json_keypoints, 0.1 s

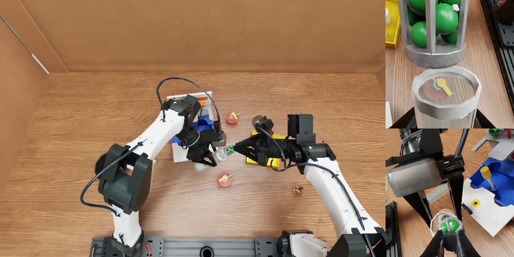R 280 -88 229, 22 89 -41, 78 -41 -48, 12. L 265 -13 159, -37 -66 -66, -92 18 34, 39. Camera -18 47 923, 46 1 -89, 1 -100 -1
{"right": {"points": [253.6, -194.4, 277.5, 267.3, -81.3, 236.5, 292.4, -94.5, 221.1]}, "left": {"points": [309.1, 65.9, 238.3, 238.2, -8.1, 169.4, 292.4, -18.4, 149.6]}}

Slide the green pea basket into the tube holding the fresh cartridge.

{"right": {"points": [252.7, -191.0, 274.7, 266.0, -77.8, 235.0, 286.0, -87.7, 221.8]}, "left": {"points": [309.2, 65.9, 238.6, 242.9, -9.0, 167.9, 288.0, -17.6, 151.5]}}
